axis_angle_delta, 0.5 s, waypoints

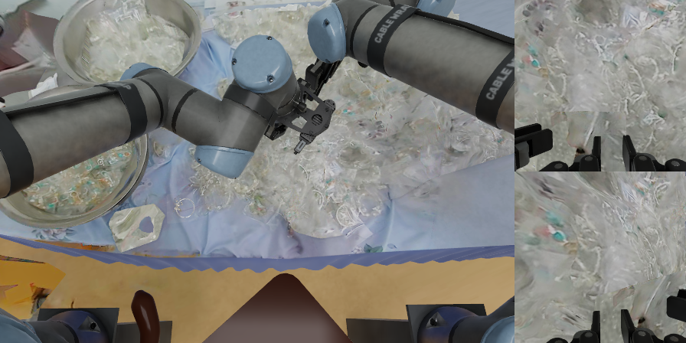R 527 -118 137, -28 24 -93, -71 60 37, 22. L 459 -67 136, 30 -24 -92, -72 57 -39, 22. Camera 65 17 766, 39 -1 -92, -1 -100 1

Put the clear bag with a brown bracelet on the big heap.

right position: 1.0 -3.6 0.0; rotation: 0.16 0.10 -0.98 3.3
left position: 1.5 -3.4 0.1; rotation: 0.05 -0.07 -1.00 3.1; gripper: 2.2
